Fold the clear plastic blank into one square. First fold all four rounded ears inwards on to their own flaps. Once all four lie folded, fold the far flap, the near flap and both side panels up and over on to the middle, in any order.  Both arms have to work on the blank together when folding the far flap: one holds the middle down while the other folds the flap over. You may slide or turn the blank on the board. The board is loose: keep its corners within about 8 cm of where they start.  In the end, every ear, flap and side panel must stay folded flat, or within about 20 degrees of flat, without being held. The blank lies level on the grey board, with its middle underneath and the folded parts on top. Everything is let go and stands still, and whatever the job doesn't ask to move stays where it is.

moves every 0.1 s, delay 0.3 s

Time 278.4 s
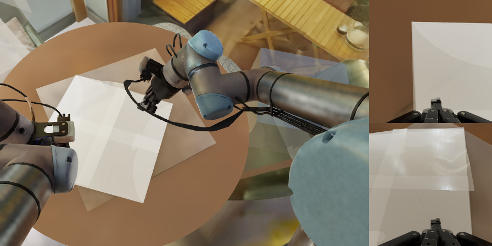C562 R498678352455589495516514598000 L456677300541591490523500597001

R500487500 L501490499
R500482500 L501484499
R499476501 L501478500
R499473502 L501475501
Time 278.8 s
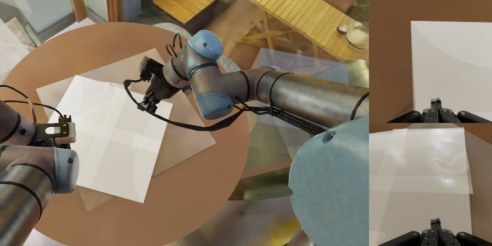C562 R498678352456589494516514598000 L457678300541591490523500597001

R499473501 L501475501
R499478501 L501480501
R499484501 L500486500
R499489501 L500491500
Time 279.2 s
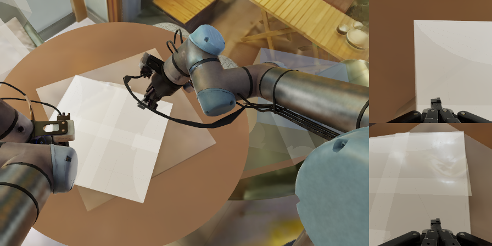C562 R498673351456589494516515598000 L457673300541591490523500597001

R499493501 L500495500
R499495501 L500496501
R499496501 L500497501
R499497501 L500498501
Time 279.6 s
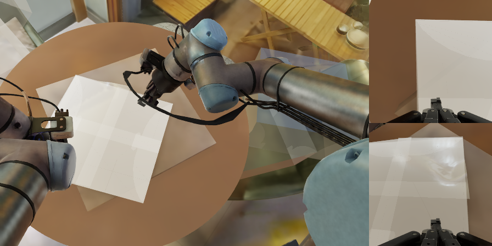C562 R498670351456589494516515598000 L457671300541591490523500597001

hold
hold
hold
hold
